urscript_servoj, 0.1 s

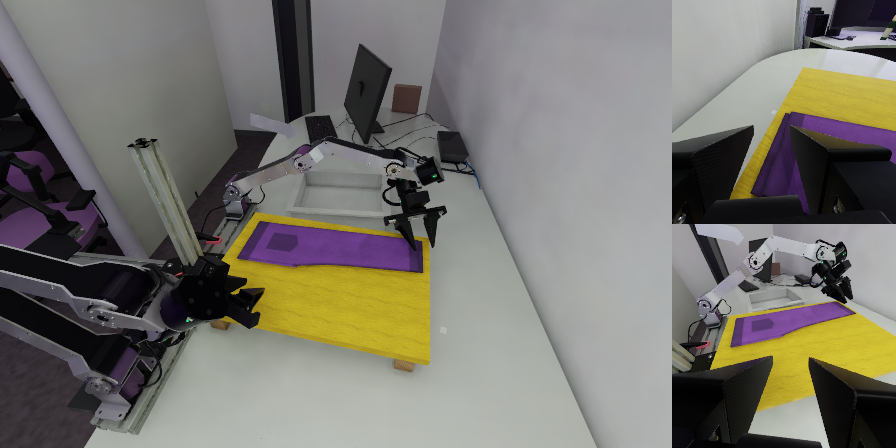R joints 3 59 40 -35 -49 -47, 230 -149 215, 34 77 -53, 92 -40 1, 44. L joints -6 152 141 -45 48 53, 587 95 140, 30 -79 -54, -95 -31 -8, 45. Camera 436 -492 679, -10 76 -64, 99 13 0
servoj([0.0520, 1.0222, 0.7029, -0.6177, -0.8601, -0.8186]) # right
rq_move(127) # right
servoj([-0.1015, 2.6544, 2.4600, -0.7804, 0.8449, 0.9318]) # left
rq_move(124) # left

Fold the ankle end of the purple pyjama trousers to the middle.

servoj([0.0273, 1.0338, 0.6993, -0.6243, -0.8728, -0.8381]) # right
rq_move(126) # right
servoj([-0.1055, 2.6630, 2.4758, -0.7897, 0.8406, 0.9377]) # left
rq_move(123) # left
